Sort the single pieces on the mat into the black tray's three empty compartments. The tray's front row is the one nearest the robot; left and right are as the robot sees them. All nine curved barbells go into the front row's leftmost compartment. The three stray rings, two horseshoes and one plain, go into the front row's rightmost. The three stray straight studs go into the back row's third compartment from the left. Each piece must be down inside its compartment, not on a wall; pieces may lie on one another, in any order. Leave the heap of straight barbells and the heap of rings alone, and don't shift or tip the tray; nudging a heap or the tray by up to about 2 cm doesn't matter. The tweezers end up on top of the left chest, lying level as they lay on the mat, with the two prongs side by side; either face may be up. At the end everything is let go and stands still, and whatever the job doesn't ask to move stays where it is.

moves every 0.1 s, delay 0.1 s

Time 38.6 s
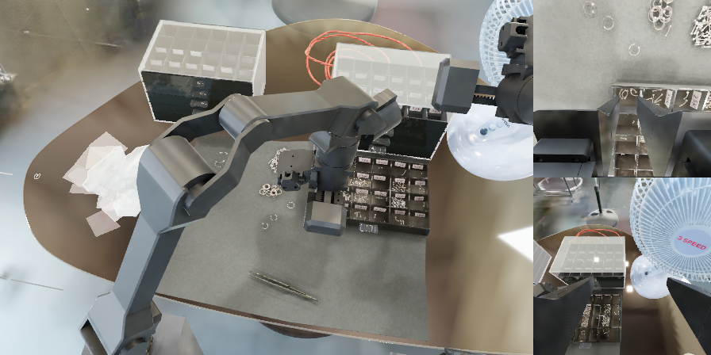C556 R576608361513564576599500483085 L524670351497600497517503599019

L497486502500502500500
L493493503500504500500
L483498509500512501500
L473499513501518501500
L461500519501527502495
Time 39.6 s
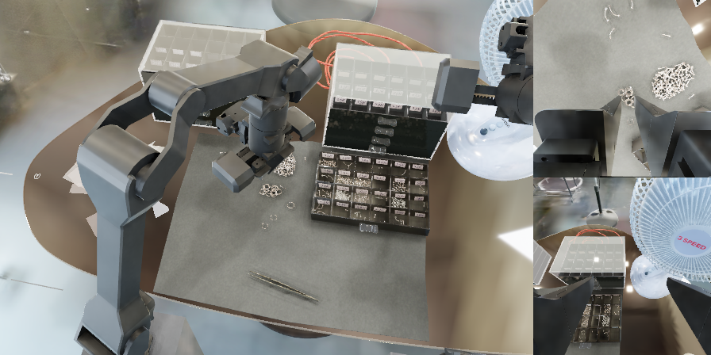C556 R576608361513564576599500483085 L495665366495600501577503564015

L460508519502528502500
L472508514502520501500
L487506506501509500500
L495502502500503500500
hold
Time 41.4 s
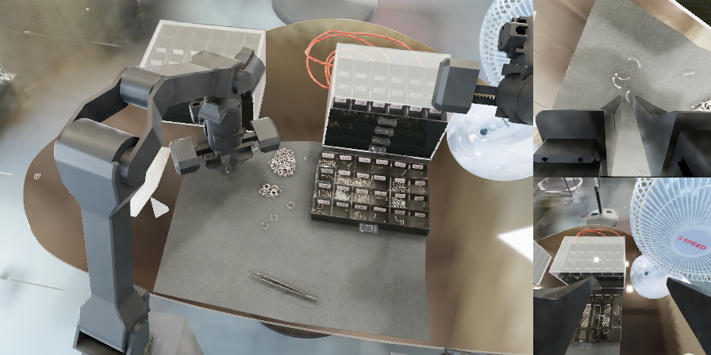C556 R576608361513564576599500483085 L481674374496600504594503533014

L500503500500500500495
L500502499500500500495
L499502499499500500495
L498502499499500501495
L499503499
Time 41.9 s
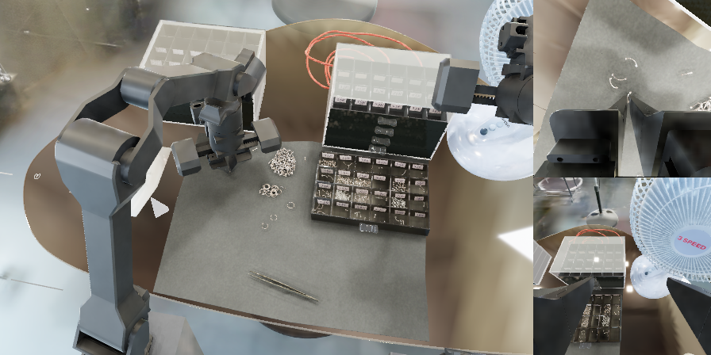C556 R576608361513564576599500483085 L481675374497600505594501533002

L499502498
L499502498
L499502499
L500502499499500500508
L500502499
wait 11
L499488499
L499474499
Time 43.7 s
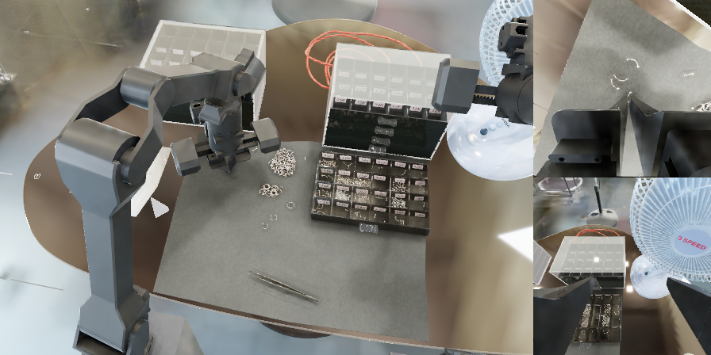C556 R576608361513564576599500483085 L481674374496600505594502533001

L509471495499503500500
L519477491499506500500
L534488484499511499500
L544495479499514499500
L552499474498517499500
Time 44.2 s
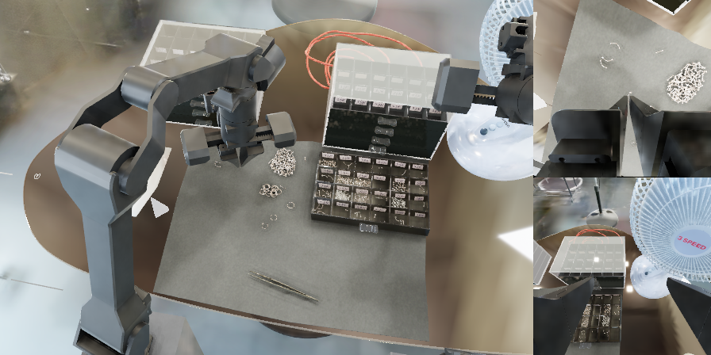C556 R576608361513564576599500483085 L490665369496600503597503523001

L555499472497518499500
L553499474497517499500
L549500475497516499500
L540499480498513500500
L534499483498511500500
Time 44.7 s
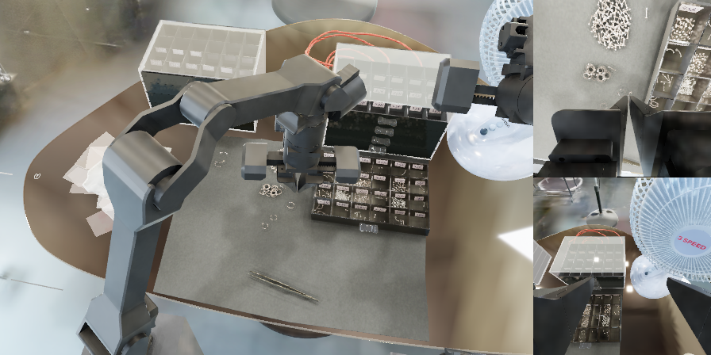C556 R576608361513564576599500483085 L515665355497600499600503494001

L524501489499508500500
L518502491499506500500
L510507496
L506510498
L502513499
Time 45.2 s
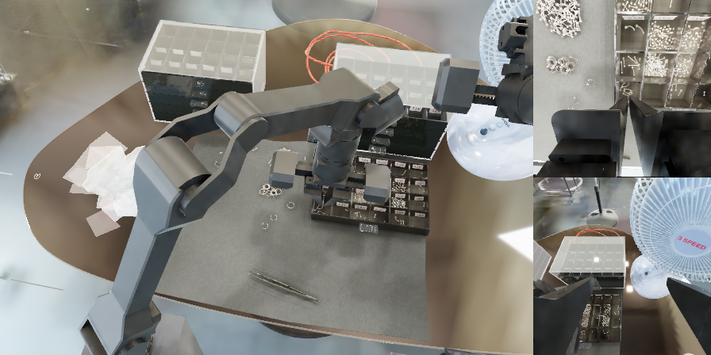C556 R576608361513564576599500483085 L524667350496600498599503483001

L501512499
L500507500
L500502500
hold
hold
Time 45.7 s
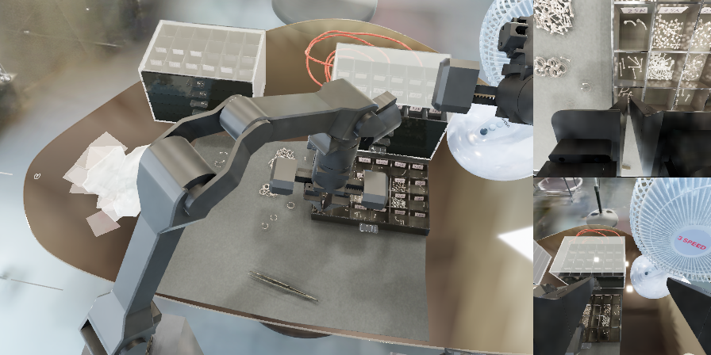C556 R576608361513564576599500483085 L524671350496600498599503483001

L501499500500500499514
L501499500500500499509
L500498501
L500496500500500500495
L501489500500500500505
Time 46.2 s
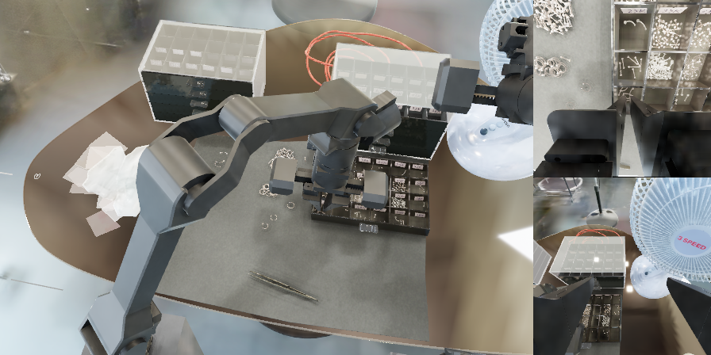C556 R576608361513564576599500483085 L524671350497600497599503483008

L500482500
L500486501500501500500
L499493500500502500500
L498498502500506500500
L495499504500509500500
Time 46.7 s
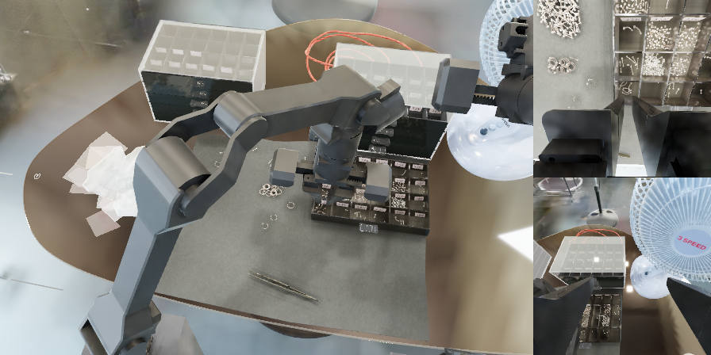C556 R576608361513564576599500483085 L524665351497600497598503481009

L492500506500515500516
L490500507500518500516
L487500509500524500506
L485500510500528499500
L482500513500534499500
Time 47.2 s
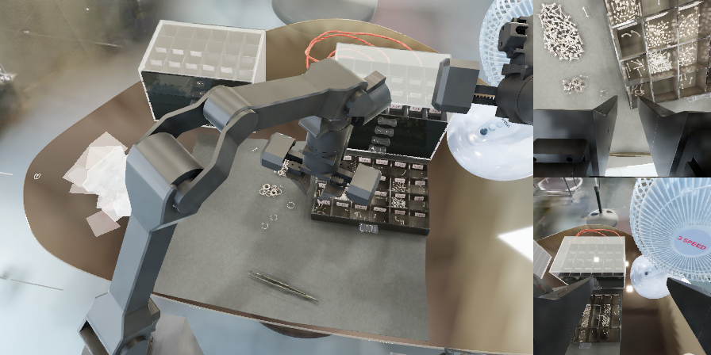C556 R576608361513564576599500483085 L520665353497600497590502457023

L480501514500538500500
L477500516500543500500
L475500517500545500500
L474500518500549500500
L473500519500552500500
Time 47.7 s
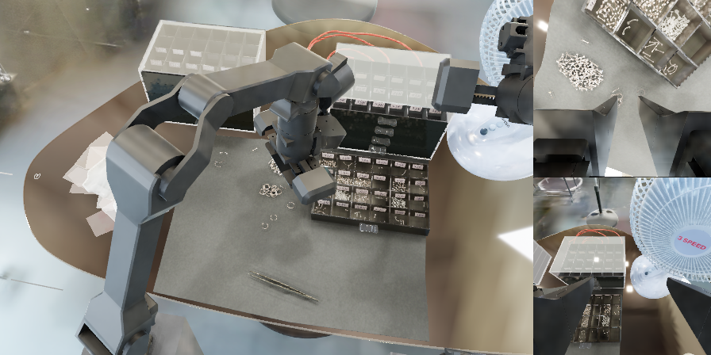C556 R576608361513564576599500483085 L509665362497600498535499406024

L472500520500554500500
L471500521500554500500
L471500521501554500500
L472500520500554500500
L473500519500552500500
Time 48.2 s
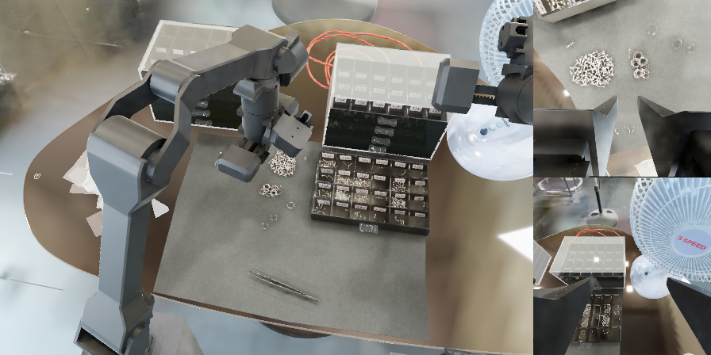C556 R576608361513564576599500483085 L495665372498600498445497416024

L473500519500551500500
L476500517500547500500
L477500517500542500500
L481503514500536500500
L484506512500531500500
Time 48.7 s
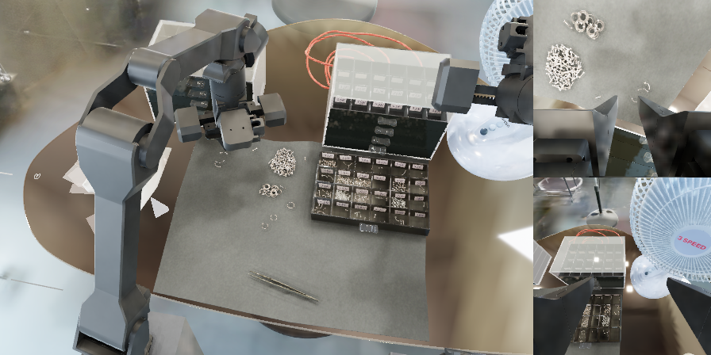C556 R576608361513564576599500483085 L482665381499600497401499483024

L489508507500521500500
L493508506500514500500
L497505502500506500500
L499502501
hold
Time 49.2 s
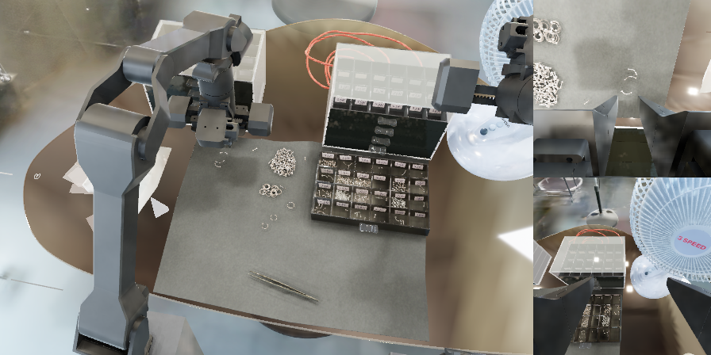C556 R576608361513564576599500483085 L478668384499600497401499512024

hold
hold
L500502500
L500506500
L500511500
L500513500
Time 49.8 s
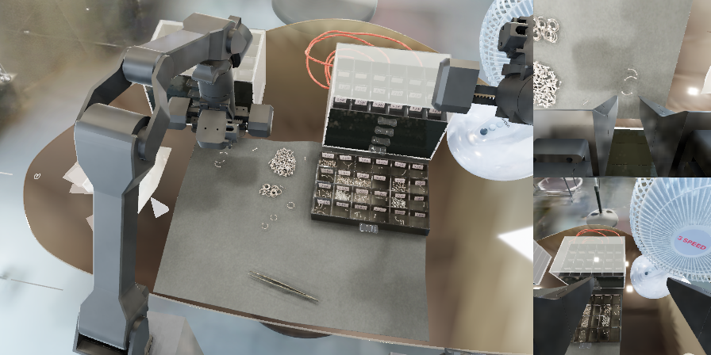C556 R576608361513564576599500483085 L478669384499600498401500511024

L500514499
L500513500
L500509500
L500506500
L500503499499500500495
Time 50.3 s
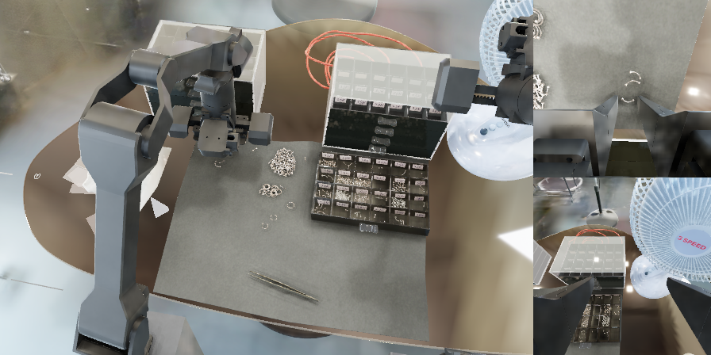C556 R576608361513564576599500483085 L478675384499600498401500511024

L500502499499500500495
L500502500500500500495
L498502499500500500495
L499502499499500500495
L499502499499500501495
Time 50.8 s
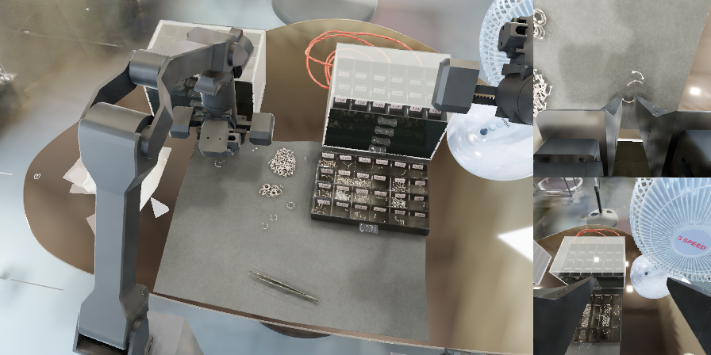C556 R576608361513564576599500483085 L479675384500600498401501512014

L499501500500500501495
L499501500500500500495
L498501499500499500495
L498501499500500500495
L498502499499500501495
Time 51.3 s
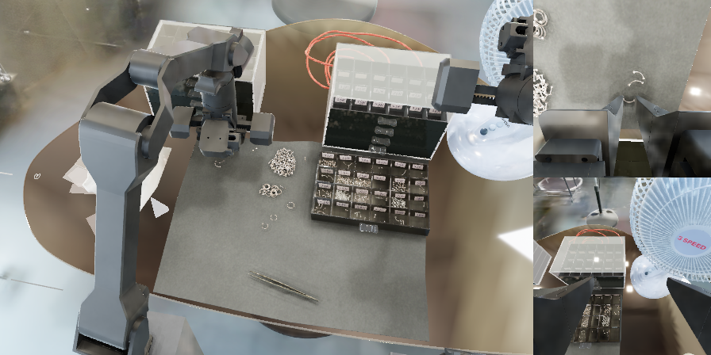C556 R576608361513564576599500483085 L479675384500600498401501512012

L499501499499500501508
hold
L498501500
L498501500
hold
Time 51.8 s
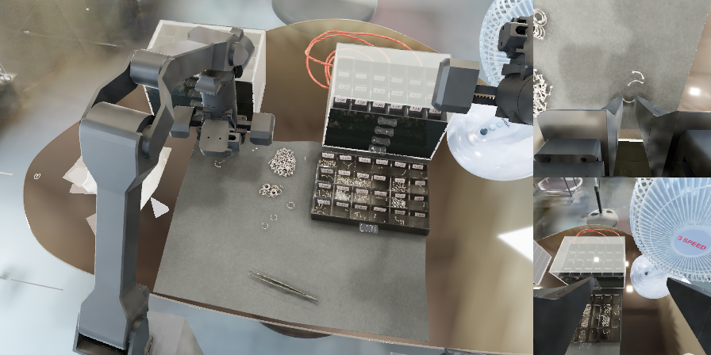C556 R576608361513564576599500483085 L479675384500600497401500512012

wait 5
L499488500
L499474500
L507472495
L515477490
L529489480501501499500
L538495474
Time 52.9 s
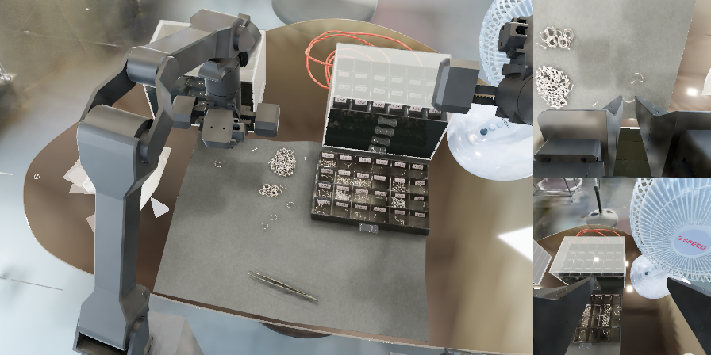C556 R576608361513564576599500483085 L481667382498600497401499512012

L547499467500502499500
L550498466
L550498465500502500500
L550498466
L544499469501502500500
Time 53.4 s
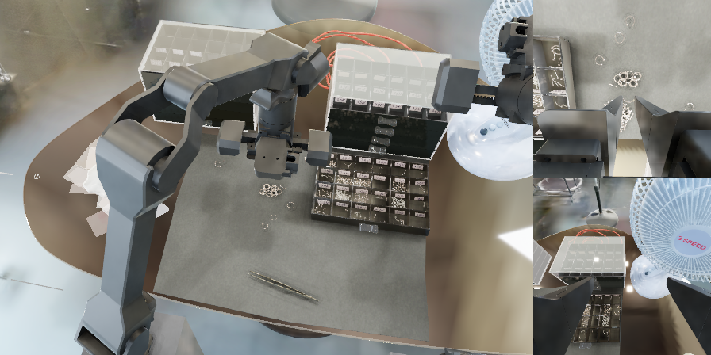C556 R576608361513564576599500483085 L504665365498600497401498515012

L540499473
L531499478
L527498482500501499500
L518500487
L514502491
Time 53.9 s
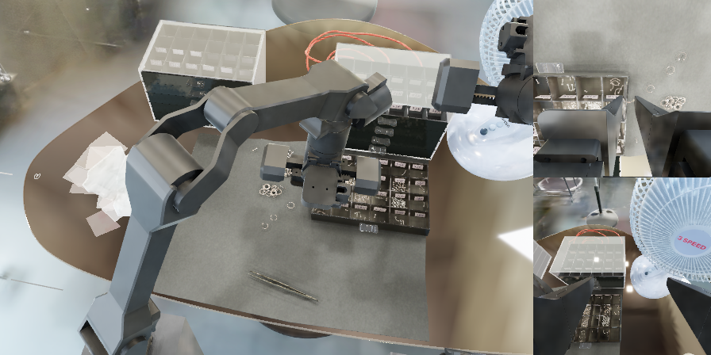C556 R576608361513564576599500483085 L520665352497600498401497517012

L508507495
L504510498
L501512499
L501511499
L501506500
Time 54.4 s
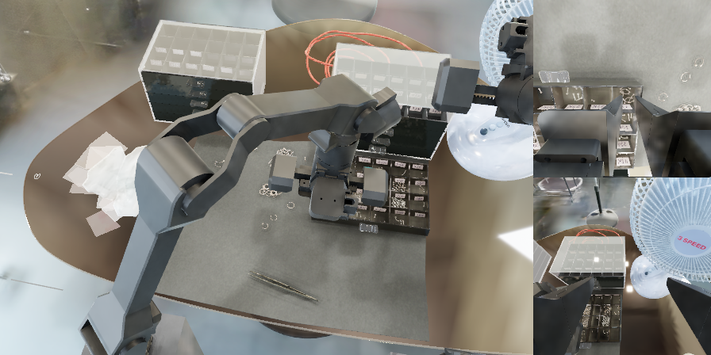C556 R576608361513564576599500483085 L523670351497600498401497517012

hold
hold
hold
L501499499500501499514
L501499499500501500507
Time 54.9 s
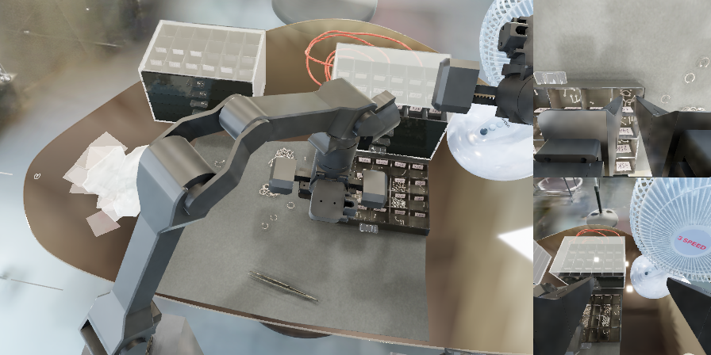C556 R576608361513564576599500483085 L523671351497600498401497517015

L501498499
L501495500
L500489499
L500483499
L497485502501498499500
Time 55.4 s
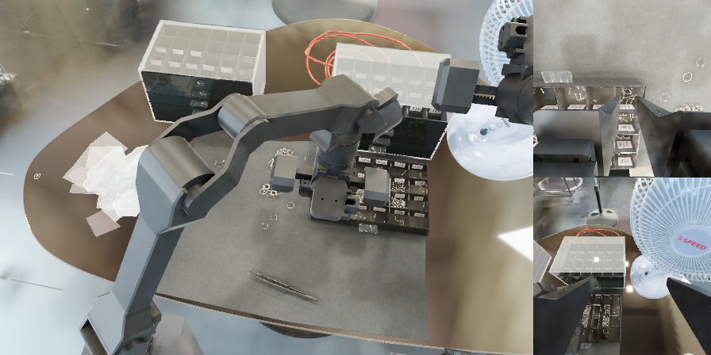C556 R576608361513564576599500483085 L523669350497600498402498517018

L493492504500497499500
L482497510500493500500
L472499514500489500500
L458500520500483500507
L450500524500480500507
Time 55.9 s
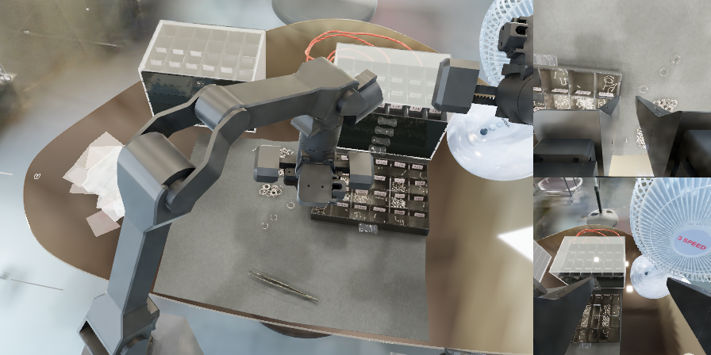C556 R576608361513564576599500483085 L515665355498600498400498505020

L442500528500477500500
L438500530500475500500
L439503529500475500495
L443506527500477500495
L458508521500483500495
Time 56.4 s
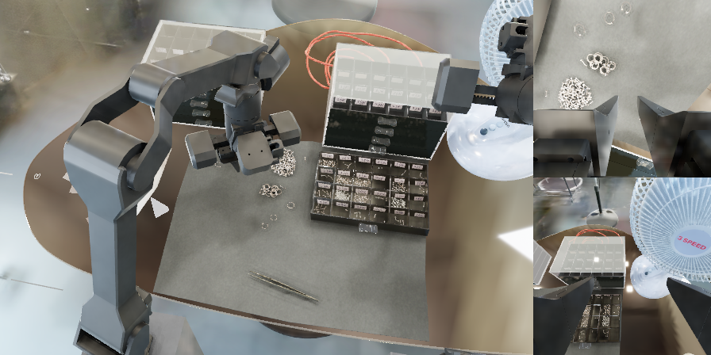C556 R576608361513564576599500483085 L487666369499600498407498465020

L470508514500488500500
L486505506500495500500
L495502502
hold
hold
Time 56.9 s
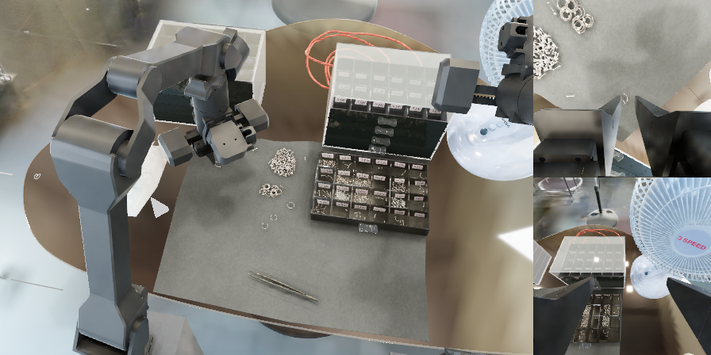C556 R576608361513564576599500483085 L477668374499600498413498452017

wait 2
L500503500
L500506500
L501511499
L501513499
L500514498
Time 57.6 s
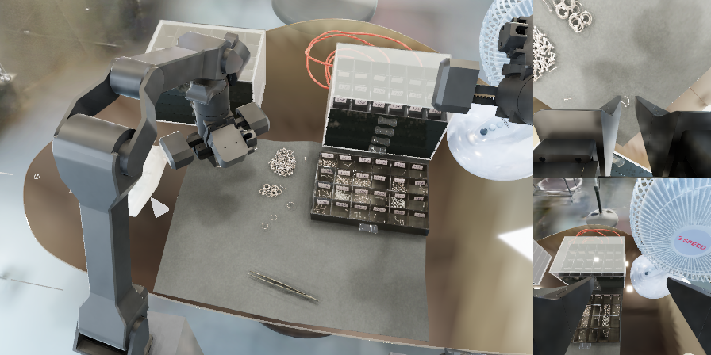C556 R576608361513564576599500483085 L477671374499600498412498452017

L500513499
L500510499
L500506499
L500503499499500500495
L500502499499500501495
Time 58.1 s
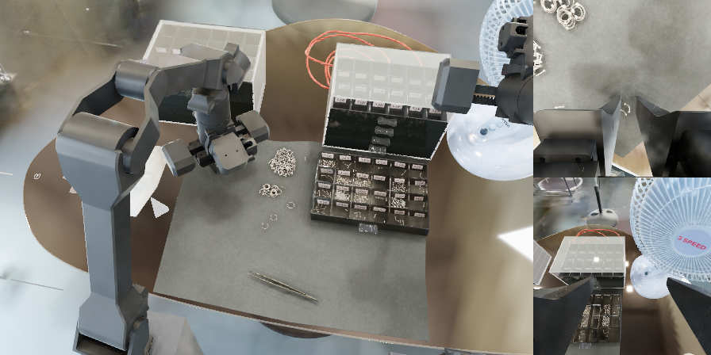C556 R576608361513564576599500483085 L477675374499600498412498452016

L500502499499500501495
L499502499499500501495
L499502499499500500495
L498502498500499500496
L498501499
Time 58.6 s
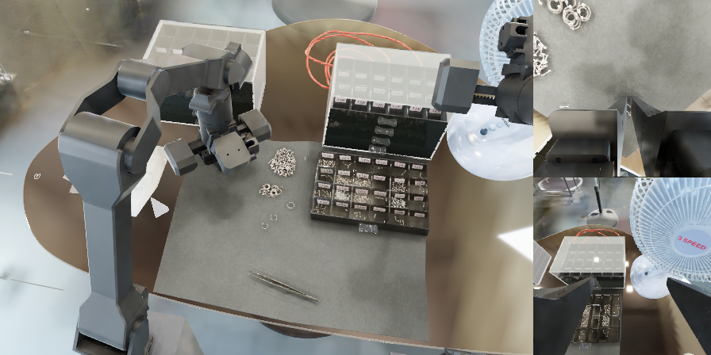C556 R576608361513564576599500483085 L478675375500600499412499452004

L499502499
L500501499499500501508
hold
hold
hold
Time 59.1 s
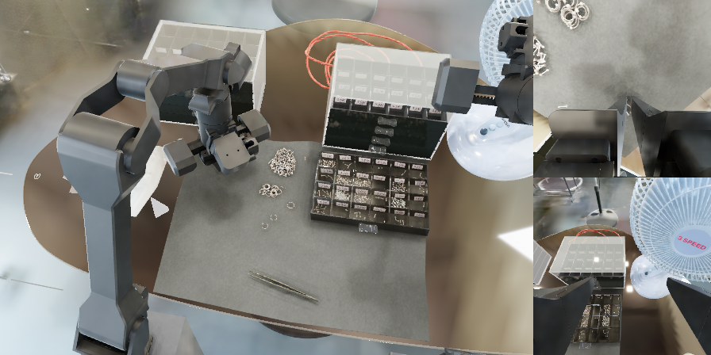C556 R576608361513564576599500483085 L477675375500600499413499451004

hold
hold
hold
hold
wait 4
L500502500500500500496
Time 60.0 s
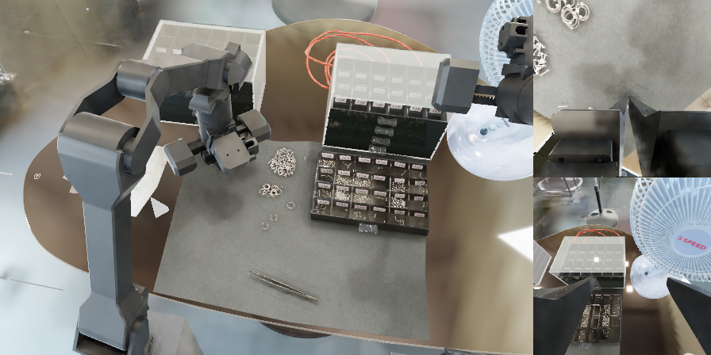C556 R576608361513564576599500483085 L478675375500600499413499452002

hold
L499502498
L499501498
L499498499
L499495499499500500508
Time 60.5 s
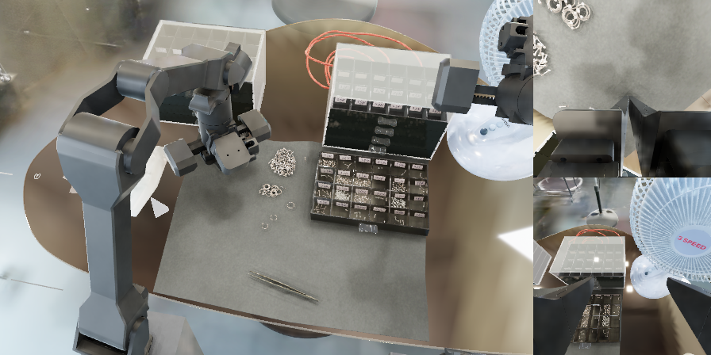C556 R576608361513564576599500483085 L478675375500600499412499452000

L499487499
L500481502
L501482503
L501486502
L501492501
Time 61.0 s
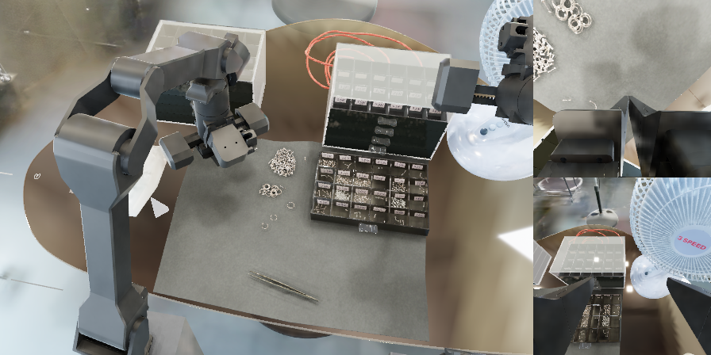C556 R576608361513564576599500483085 L477670374499600497413497451000

L501495501
L501498501
L501498501
L501498501
L501498501
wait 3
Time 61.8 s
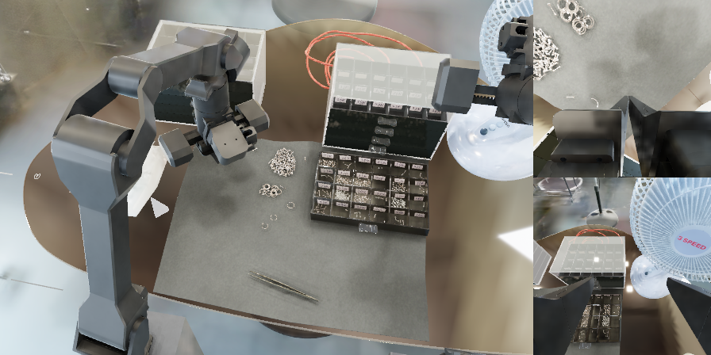C556 R576608361513564576599500483085 L477668374499600497413498451000

hold
L510494496500495500500
L519489491500490500500
L537490482500481500500
L548496476500474500500
L558499472500470500500
L560500471500468500500
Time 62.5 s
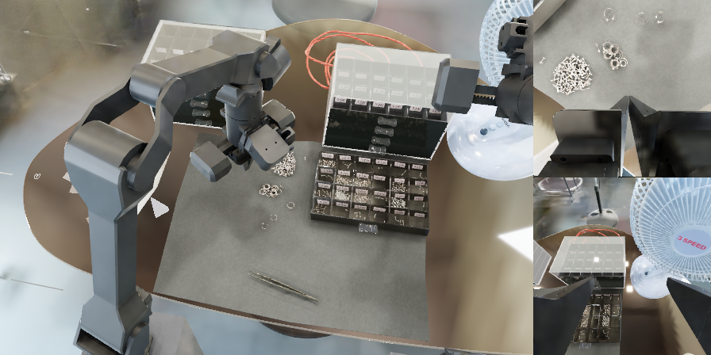C556 R576608361513564576599500483085 L490665368498600498426497432000

L557500472500470500500
L553500474500472500500
L544500478500477500500
L537501481499480500500
L526502487499486500500
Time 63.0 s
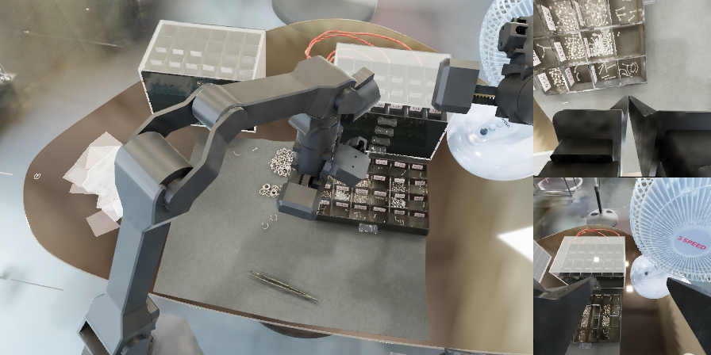C556 R576608361513564576599500483085 L518665353497600499470498405000

L519502491500490500500
L510506495500495500500
L505510498500497500500
L501512499
L500511499
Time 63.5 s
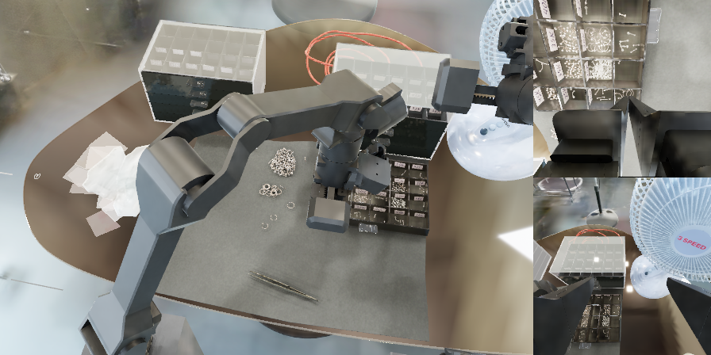C556 R576608361513564576599500483085 L525668350497600499483498402000

L499506500
L500502500
hold
hold
L499501499500500501514
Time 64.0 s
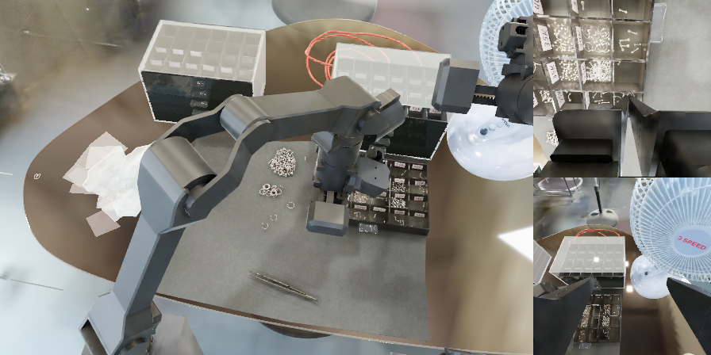C556 R576608361513564576599500483085 L525670350497600499483498401000

L499501499500500501510
L500498499
L500496500500500500495
L500491500
L500486501
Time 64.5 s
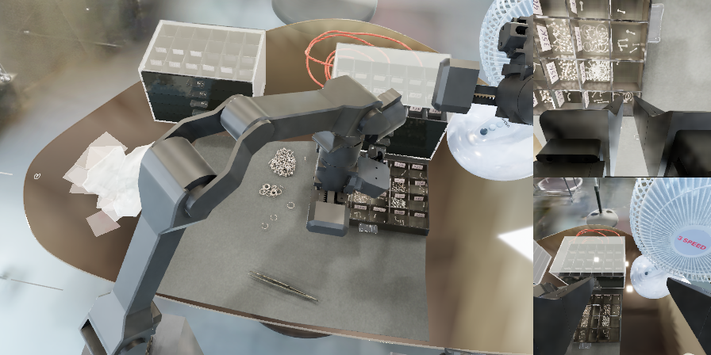C556 R576608361513564576599500483085 L525669350497600499483498402009

L498488503500502500500
L496493503500504500500
L489498508500512500500
L482499513500519501500
L473500521500529502518
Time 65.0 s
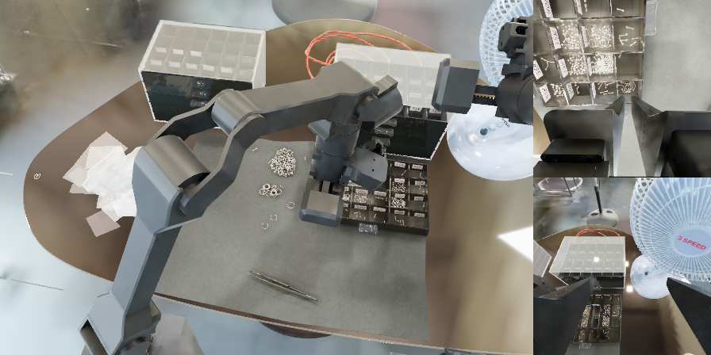C556 R576608361513564576599500483085 L523665351497600499477498403008

L468500526501536502518
L461501532502544502507
L457500535502548502500
L454500537502551502500
L454500537502552501500
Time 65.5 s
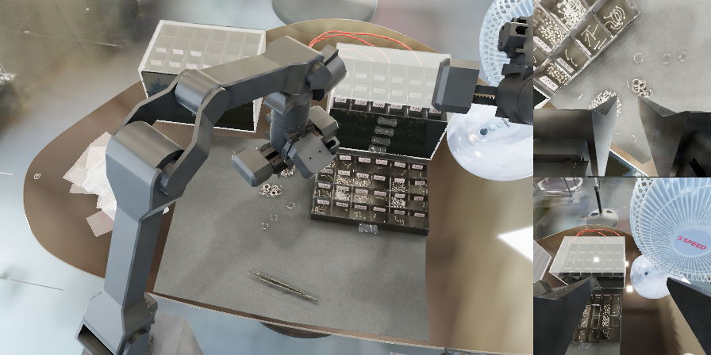C556 R576608361513564576599500483085 L504665367496600501417497444024

L457503535502548501500
L461506532502544500500
L472508523502532500500
L481508516501522500500
L492505507500510500500
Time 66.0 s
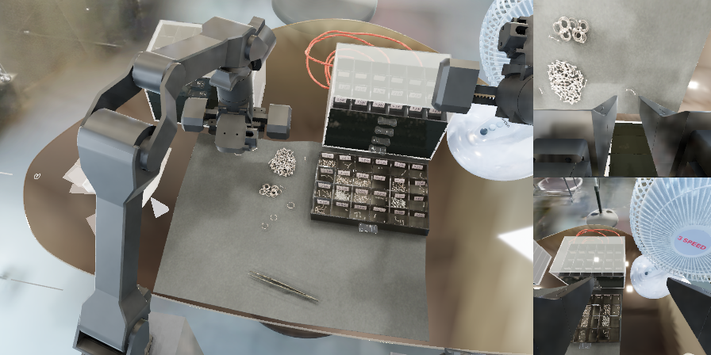C556 R576608361513564576599500483085 L485667383500600505401499513024

L498501502500503500500
hold
hold
hold
hold
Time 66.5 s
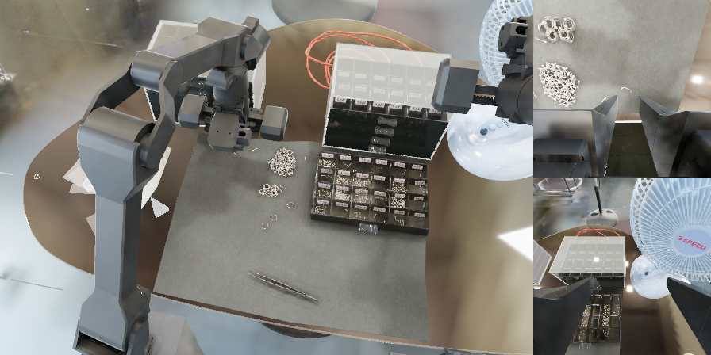C556 R576608361513564576599500483085 L484668384500600505402499519024

L500503499
L500506499
L500510498
L500513498
L500514498
L500514499
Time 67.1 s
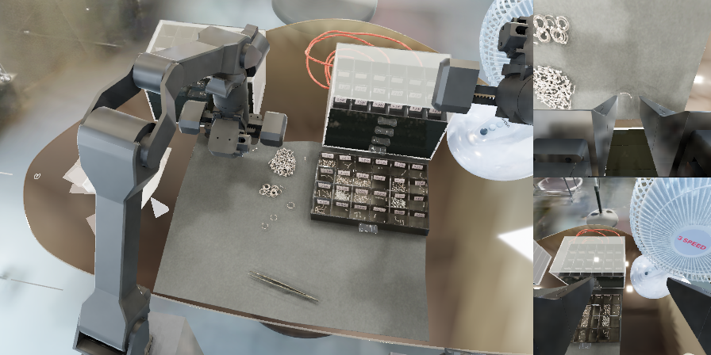C556 R576608361513564576599500483085 L484672384500600505402499519024

L500510500
L500506500
L500502499500501500495
L500501500500501500495
L499502500500500500495
